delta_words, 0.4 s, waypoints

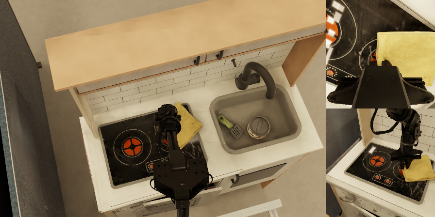R 13 1094 348, 0 100 -3, 68 2 73, 9. Camera 1123, 0 93 36, 100 0 0

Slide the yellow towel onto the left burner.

R left 79 up 4 near 35 ccw 1 close 9
